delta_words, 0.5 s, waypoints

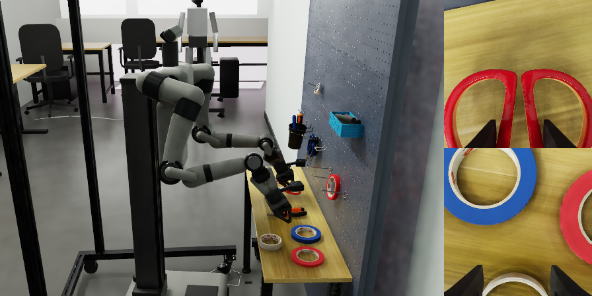R 233 797 1451, 49 87 10, 19 1 -98, 41. L 315 863 1845, 50 86 -10, -20 0 -98, 28. Base. Camera 907, 0 34 94, 100 0 0

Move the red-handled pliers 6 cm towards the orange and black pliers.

R open 1 L left 4 down 1 near 18 tipaway 0 close 28 B500500500
